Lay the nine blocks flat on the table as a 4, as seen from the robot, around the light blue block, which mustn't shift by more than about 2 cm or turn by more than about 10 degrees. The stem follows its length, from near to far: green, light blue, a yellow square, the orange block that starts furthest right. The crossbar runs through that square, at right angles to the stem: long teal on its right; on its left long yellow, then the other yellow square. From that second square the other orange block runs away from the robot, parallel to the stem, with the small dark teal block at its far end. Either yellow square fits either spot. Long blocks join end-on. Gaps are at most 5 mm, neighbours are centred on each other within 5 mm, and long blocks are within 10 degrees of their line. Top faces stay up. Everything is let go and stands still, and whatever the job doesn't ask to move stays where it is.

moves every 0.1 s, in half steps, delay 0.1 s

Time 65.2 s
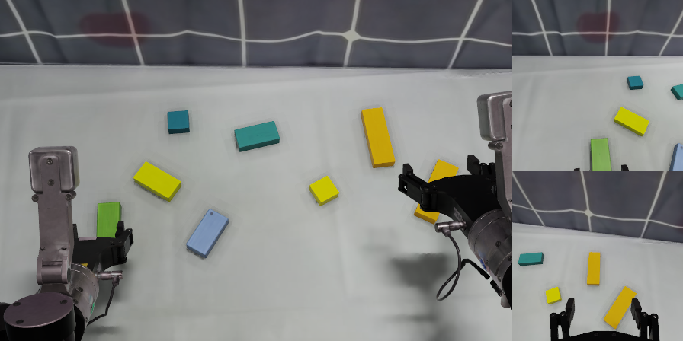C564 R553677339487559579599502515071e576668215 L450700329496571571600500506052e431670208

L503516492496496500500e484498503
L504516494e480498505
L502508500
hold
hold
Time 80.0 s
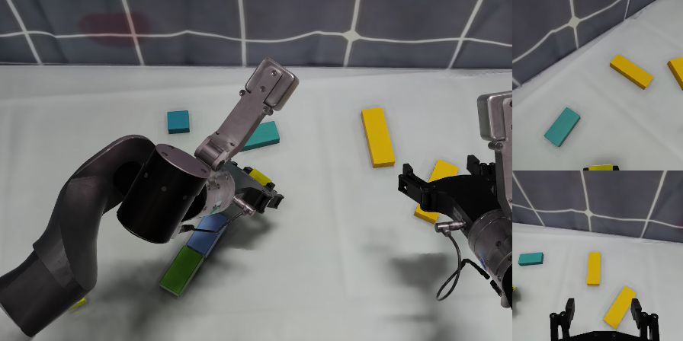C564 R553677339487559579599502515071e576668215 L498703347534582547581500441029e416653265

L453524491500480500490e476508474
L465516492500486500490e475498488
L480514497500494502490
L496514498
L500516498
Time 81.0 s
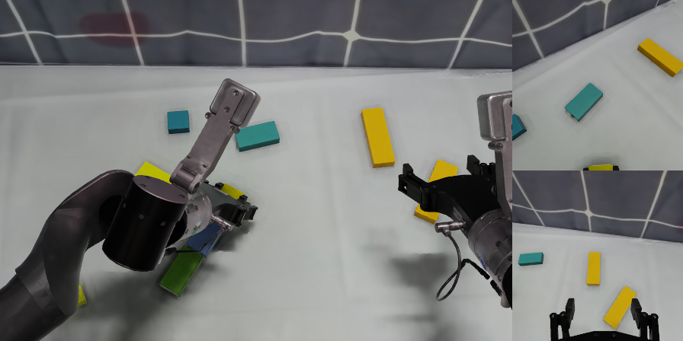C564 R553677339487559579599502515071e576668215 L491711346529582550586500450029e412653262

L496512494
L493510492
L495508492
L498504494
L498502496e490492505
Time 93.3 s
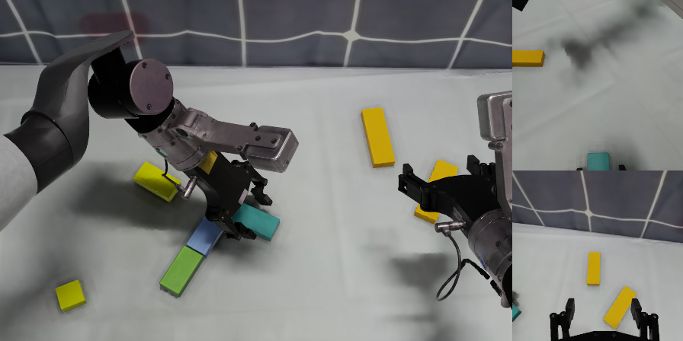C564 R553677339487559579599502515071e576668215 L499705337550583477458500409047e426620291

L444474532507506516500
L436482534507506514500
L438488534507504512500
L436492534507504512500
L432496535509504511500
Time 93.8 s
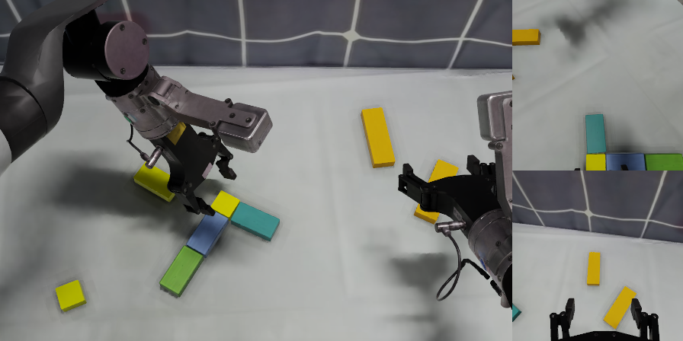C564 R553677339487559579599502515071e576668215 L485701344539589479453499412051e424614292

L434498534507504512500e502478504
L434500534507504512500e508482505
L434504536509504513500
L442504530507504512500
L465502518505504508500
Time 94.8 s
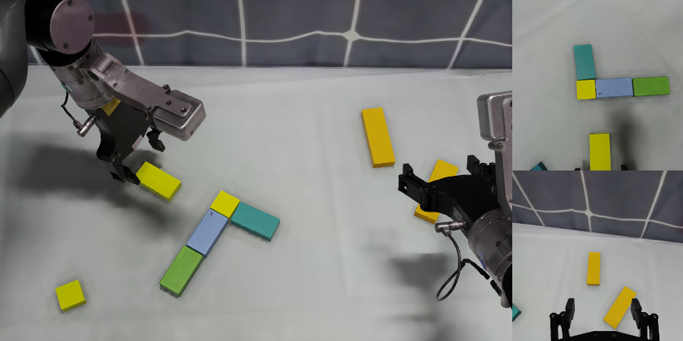C564 R553677339487559579599502515071e576668215 L462703355525596485449500414051e427612293

L485504509e512492503
L483502509502502506500
L487500511
L489500509502502502500
L490502507
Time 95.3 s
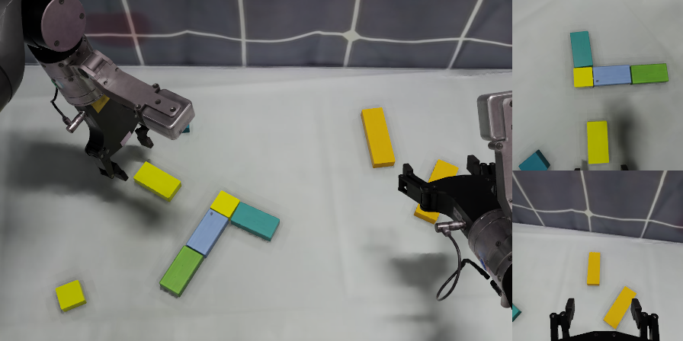C564 R553677339487559579599502515071e576668215 L458704356523596486448500415051e429612293

L494502502
hold
hold
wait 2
L516504493
L531510484502500502500
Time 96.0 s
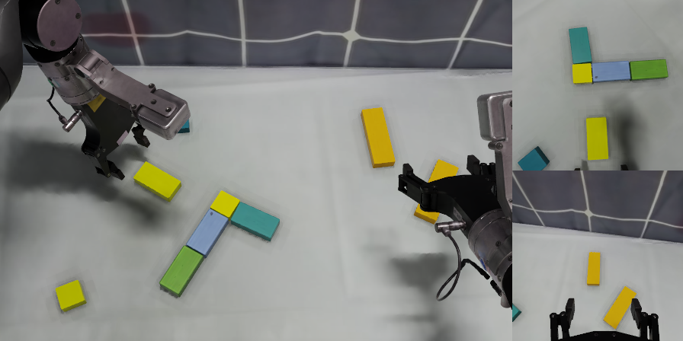C564 R553677339487559579599502515071e576668215 L458705356523596486448500415051e429612293

L539518477
L536524476
L525530482
L515534489
L508528493498502500491
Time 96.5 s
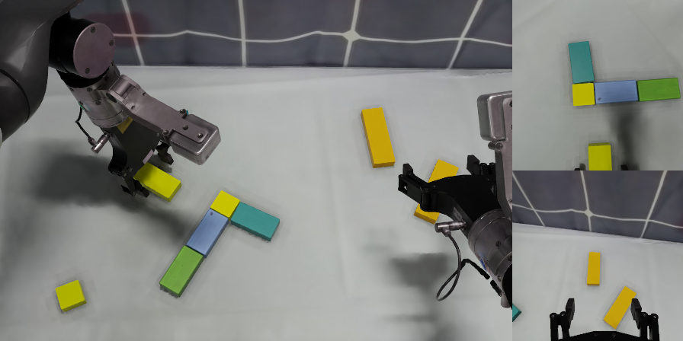C564 R553677339487559579599502515071e576668215 L465711352522597487448500415051e428612293

L504518498498502500491
L500508500500500500468
L502504500500500500473
L500500500500500500482
L500500500500500500488
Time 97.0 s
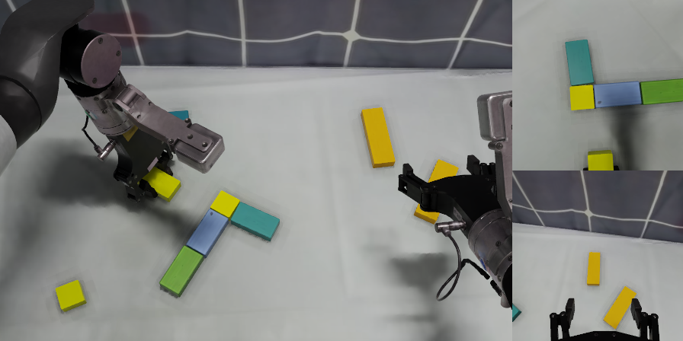C564 R553677339487559579599502515071e576668215 L466713352522597486447500415030e429614293

L502500500500500500488
L500500500500500500488
L500472500
L500446500
L500456504
L502480504e498480502
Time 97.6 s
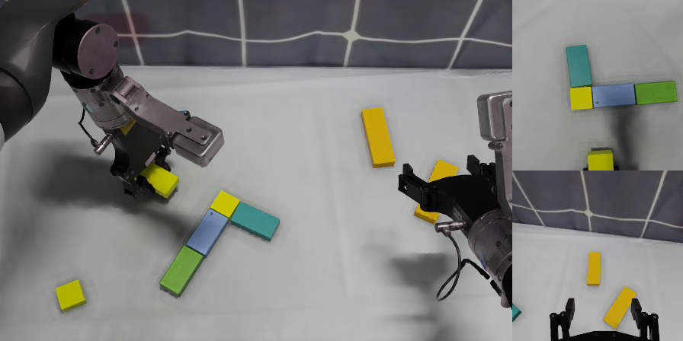C564 R553677339487559579599502515071e576668215 L466707352522597486447500415030e427610293

Le504490502
hold
hold
hold
hold
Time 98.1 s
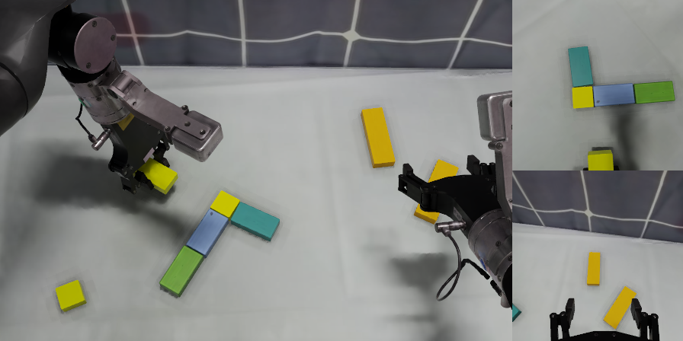C564 R553677339487559579599502515071e576668215 L466706352522597486447500415030e427608293

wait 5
L518494497
L536488494500498500490
L551496491
L551506491500496500490
L548510491
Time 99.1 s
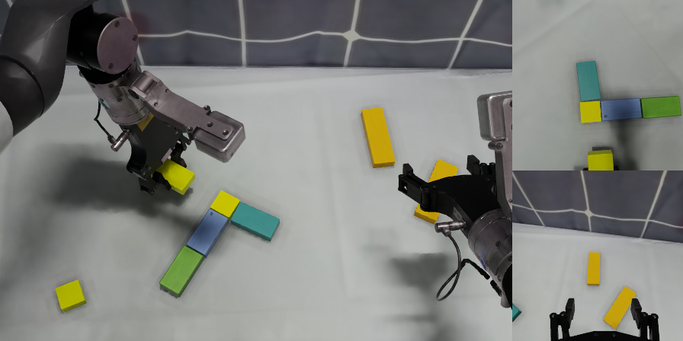C564 R553677339487559579599502515071e576668215 L474706351522597487449500414030e430607294

L528508492
L512510497
L500514500
L500518500
L498516500
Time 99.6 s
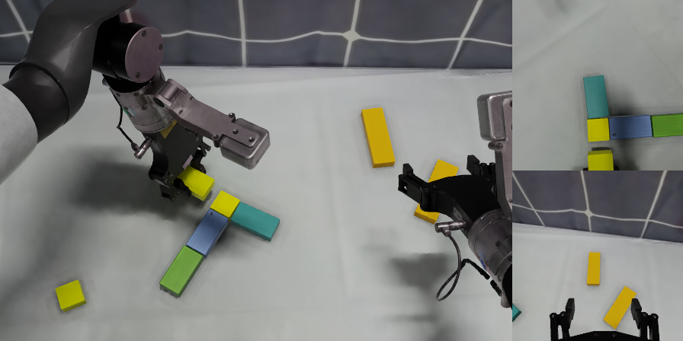C564 R553677339487559579599502515071e576668215 L478708350522597487449500414030e433609294

L498518498
L498518498
L500516498
L502512498
L504512498
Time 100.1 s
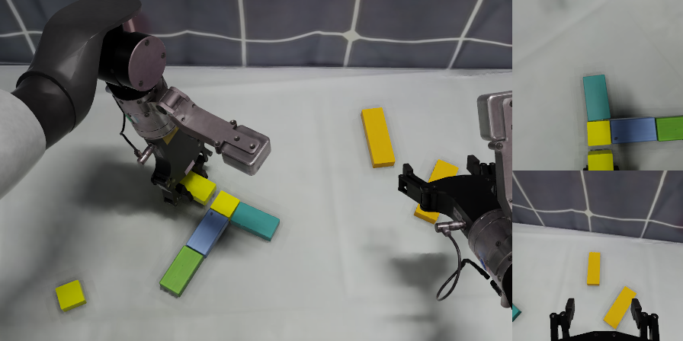C564 R553677339487559579599502515071e576668215 L479711349522597487449500414030e434611294

L502510496
L502508496
L502506496
L500504498
L500504498
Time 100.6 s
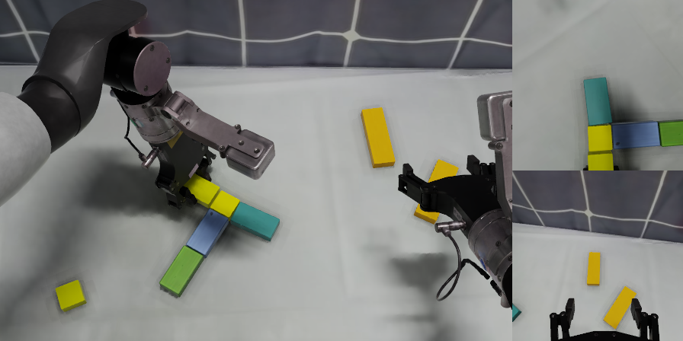C564 R553677339487559579599502515071e576668215 L480713349522597487449500414030e434612294

L498504498
L498504498500500500518
L498504498500500500518
L496502498500500500514
hold
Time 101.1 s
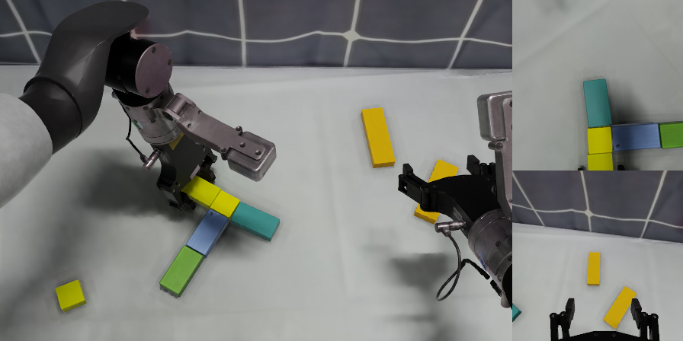C564 R553677339487559579599502515071e576668215 L480713349522597487449500414046e434611294

hold
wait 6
L500474502
L500446502
L483442489498514496506
L464454474495530492506
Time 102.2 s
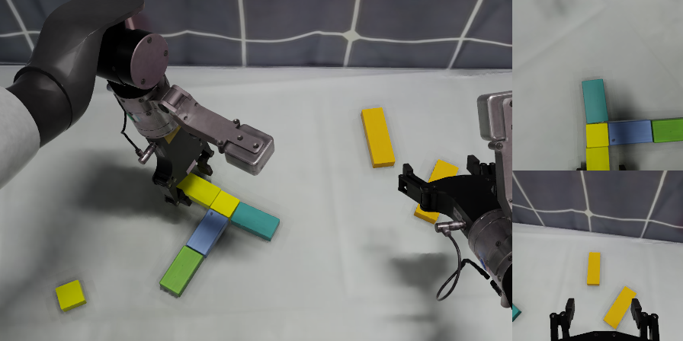C564 R553677339487559579599502515071e576668215 L479706348523596485446500416048e430607294

L446474466496530494500
L439484464496524496500
L439488458496524496500
L462492474496514496500
L462494474496514496500
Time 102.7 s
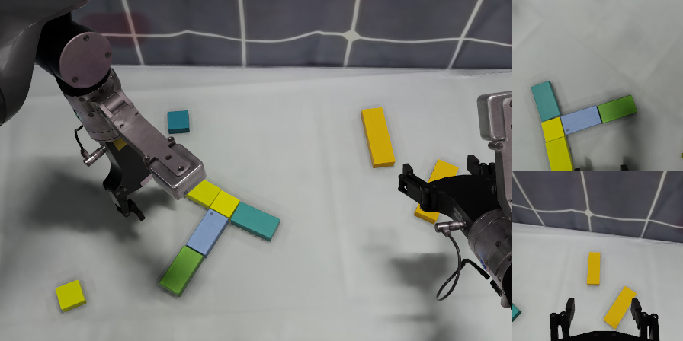C564 R553677339487559579599502515071e576668215 L465701339522595477429500430052e419602291

L450496465496520496500
L435498458496522496500
L460498475496514498500
L462500474496514498500
L452502465496520496500
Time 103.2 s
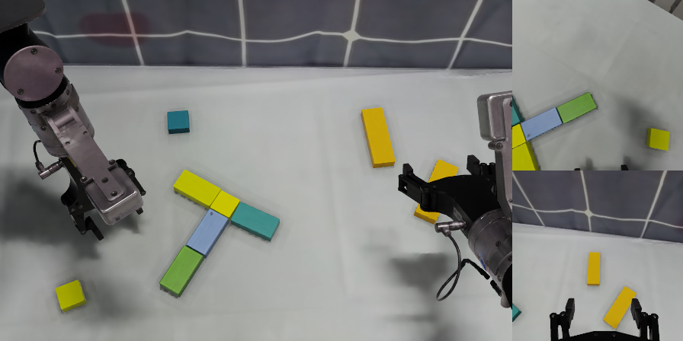C564 R553677339487559579599502515071e576668215 L455701331521593470418500442052e411600288

L439504462494520496500
L462502474496514498500
L471504480498512498500
L473506480498512498500
L469506480496510498500
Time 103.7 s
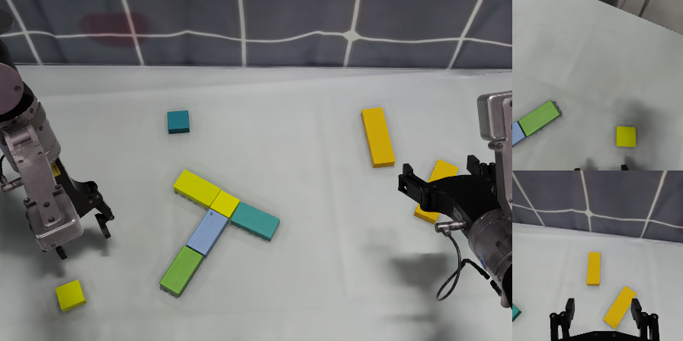C564 R553677339487559579599502515071e576668215 L444702325518592465411500454052e406600286

L477506483496508498500
L481506485498508500500
L483506489498506500500
L489504489498504498500
L487504491498504500500
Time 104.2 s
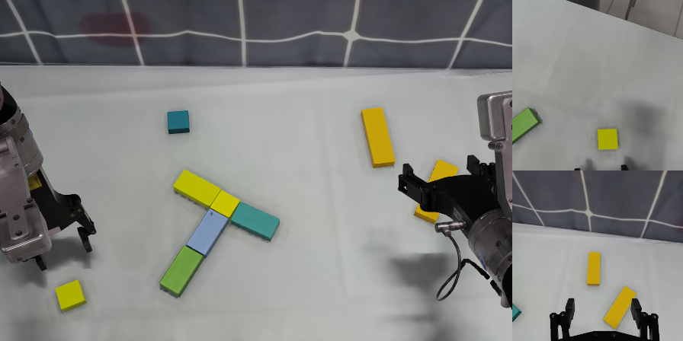C564 R553677339487559579599502515071e576668215 L439703322517591462408500460052e404600285

L487504491498506500500
L487504489498506500500
L491504493
L496502496
hold
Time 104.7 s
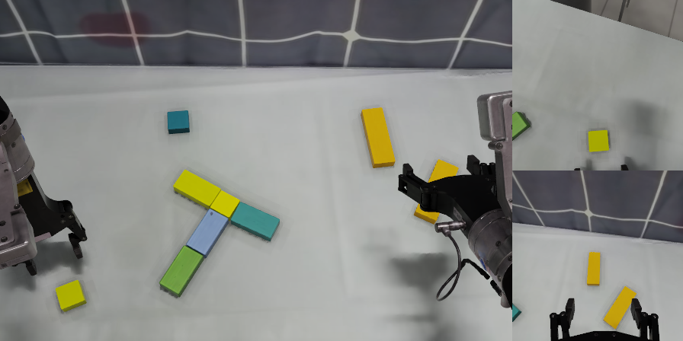C564 R553677339487559579599502515071e576668215 L437703320515591461407499463052e403600284

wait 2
L507506482
L514512465
L517518459
L517524459500498498500
L512530469
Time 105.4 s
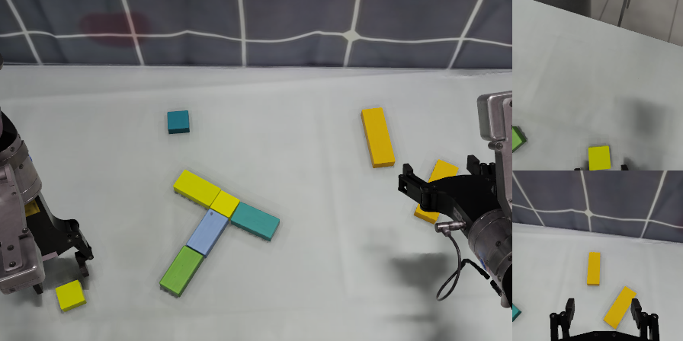C564 R553677339487559579599502515071e576668215 L440707313516591461407500462052e401601283

L507534478
L503526490500500500491
L504518496500500500491
L502508500500500500467
L502504502500500500472
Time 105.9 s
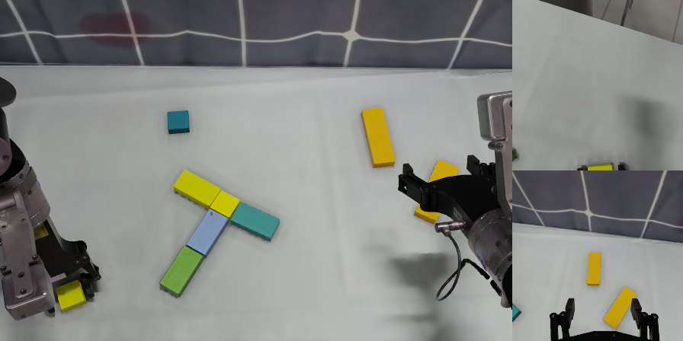C564 R553677339487559579599502515071e576668215 L441712310516591461408500462035e400603282

L502502502500500500482
L502500502500500500488
L502500500500500500488
L502500500500500500488
L500474500
L500446500
L500458504
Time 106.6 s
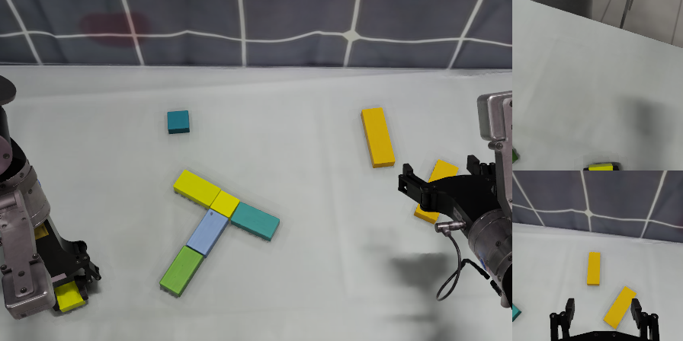C564 R553677339487559579599502515071e576668215 L441708310516590460408500462029e400602282

L498484504
hold
hold
L514492523502486496490
L529486546505470490490
L536486562507470489490
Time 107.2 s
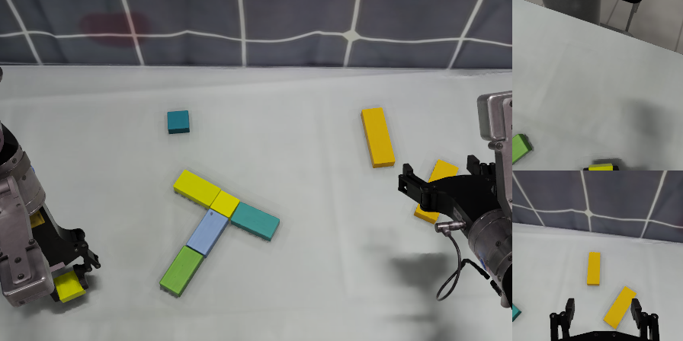C564 R553677339487559579599502515071e576668215 L444705315523590464412504453029e399600281

L536488562505474492490
L540490565506476494490
L525494540504486496490
L525496540504486496490
L534496554506480494490
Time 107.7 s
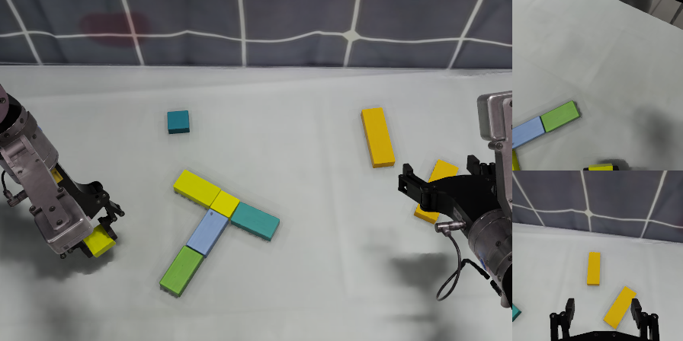C564 R553677339487559579599502515071e576668215 L451703327534590473423510437029e403601284

L542494565508476493490
L527496538504486496490
L527498538504486496490
L534500554506480494490
L542500565508476493490
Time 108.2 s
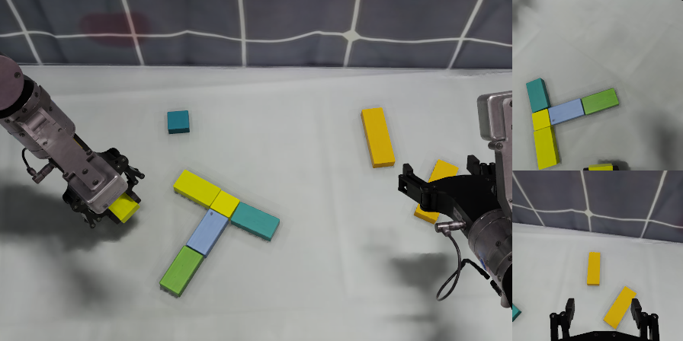C564 R553677339487559579599502515071e576668215 L460702341542589484435517426029e407604286

L525500538504486498490
L524508536504486498490
L529514546506482496490
L533516544506482496490
L524514536504486496490
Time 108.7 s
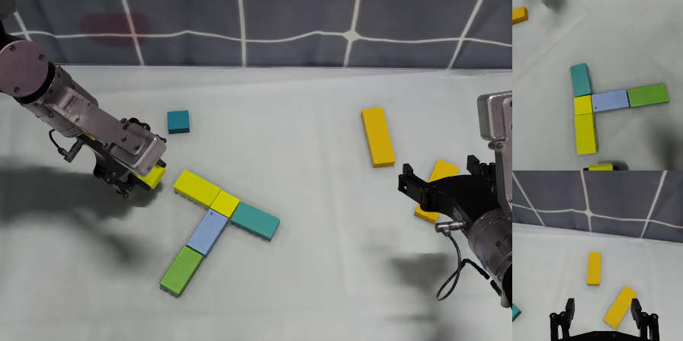C564 R553677339487559579599502515071e576668215 L467704352546589495448522418029e413608289

L515508521504492498490
L507508508
L502512500
L500514500
L500514500
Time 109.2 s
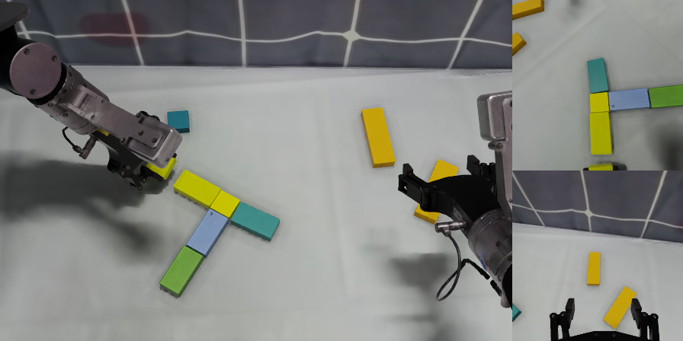C564 R553677339487559579599502515071e576668215 L468706355547588498451524416029e416610289

L502516500
L502518500
L502514498
L504510498
L506510498
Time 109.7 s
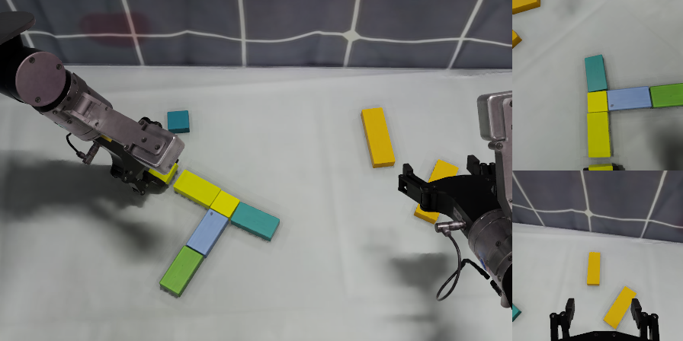C564 R553677339487559579599502515071e576668215 L469710355547588498451524416029e417613290

L506508496
L506506496
L506504496
L504502498
L502502498
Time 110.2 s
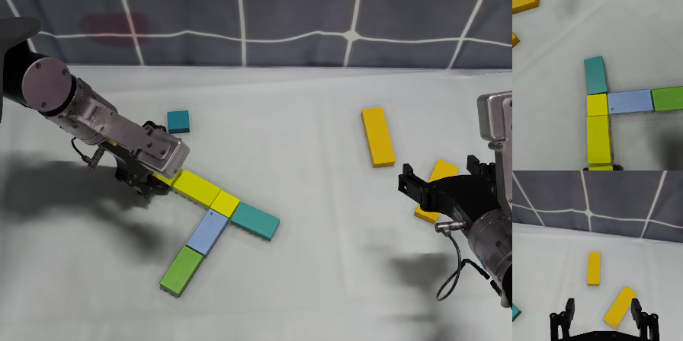C564 R553677339487559579599502515071e576668215 L470711354547588498451524416029e417613290

hold
L500502500500500500518
L500502500500500500518
L500502500500500500514
hold
